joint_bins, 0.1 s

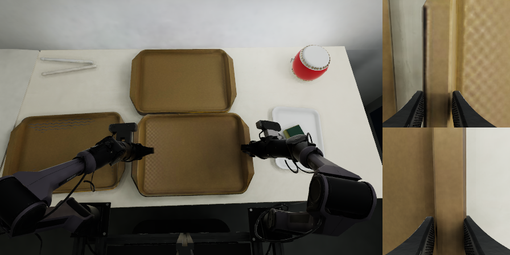R joints -16 92 -29 57 37 -57, 248 -238 75, 23 42 -88, 7 -90 -42, 25. L joints -37 83 -33 11 28 -48, 222 174 79, 27 -9 -96, 7 -99 11, 27. Camera -12 -13 942, 36 -1 -93, 3 -100 2

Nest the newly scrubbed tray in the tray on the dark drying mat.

143 127 127 131 122 139 0 142 122 133 120 128 148 0
